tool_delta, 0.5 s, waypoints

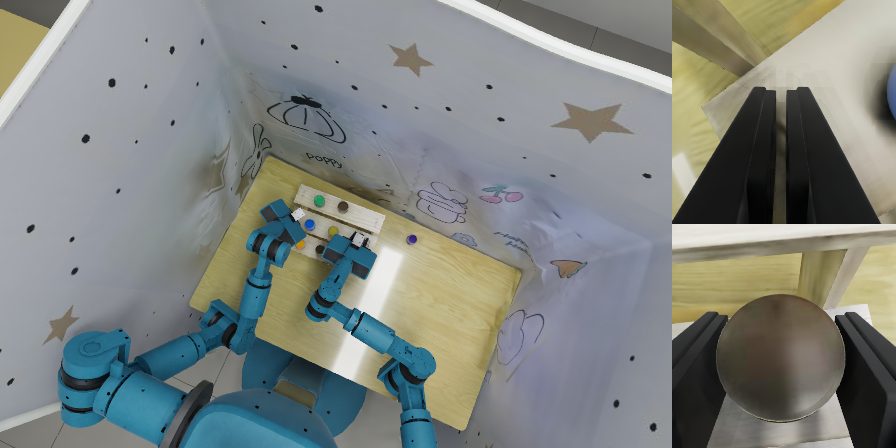R 70 1250 212, 30 76 57, 89 0 -46, 34. L -129 1282 296, 28 86 43, 56 21 -80, 3. Camera 1416, 0 98 20, 100 0 0

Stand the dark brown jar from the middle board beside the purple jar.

R503510492500500500491
